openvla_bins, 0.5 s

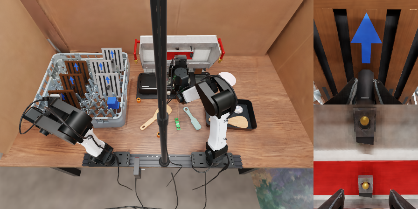R 112 -242 933, 0 -86 52, 100 0 0, 42. L -487 2 886, -8 -52 85, 100 -3 7, 16. Camera 880, -1 -52 -86

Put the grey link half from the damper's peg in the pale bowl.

129 128 128 127 128 127 122 127 129 128 128 127 127 0
